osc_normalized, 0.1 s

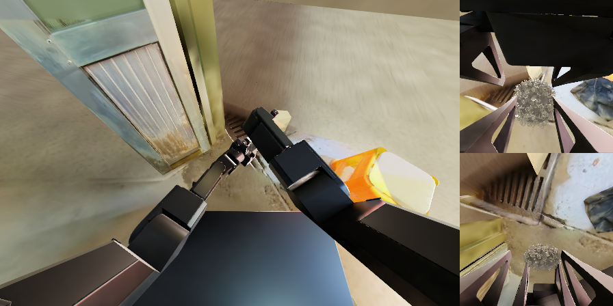R 617 -83 229, 26 0 -97, -69 -70 -18, 85. L 589 -66 207, 71 -64 -28, -69 -70 -16, 57. Base. Camera 216 25 790, 49 1 -87, 1 -100 0

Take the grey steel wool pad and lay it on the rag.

[-0.008, -0.002, -0.014, -0.002, 0.008, 0.000, -0.73, 0.000, 0.000, 0.000, 0.000, 0.000, 0.000, -0.01, 0.000, 0.000, 0.000]
